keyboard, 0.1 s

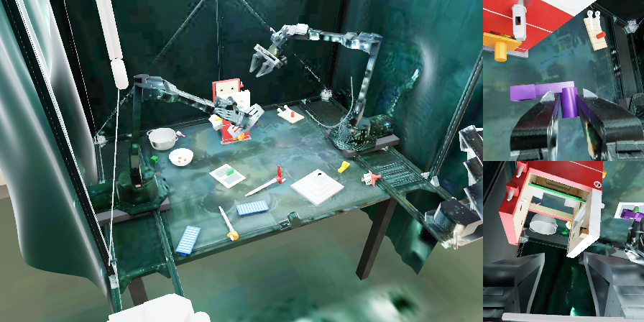R 61 637 1416, -61 74 -27, 55 15 -82, 38. L 46 777 1228, 27 57 77, 72 -65 23, 17. Camera 936, 0 62 78, 100 0 0

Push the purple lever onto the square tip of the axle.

R> a10 f4 w10 k2 e2 L> x17
